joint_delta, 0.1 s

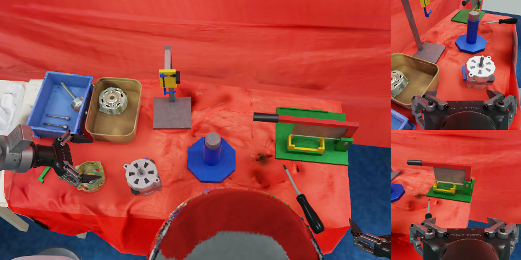R joints -120 74 71 134 21 -32 -39, 297 -343 141, 78 23 -58, 26 -97 -3, 102. L joints 115 -12 -52 -99 -42 2 51, 378 321 98, 32 -68 -66, -91 -42 0, 101. Camera -33 21 1107, 46 5 -89, 12 -99 0

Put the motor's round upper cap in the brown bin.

L437588612422440537387500
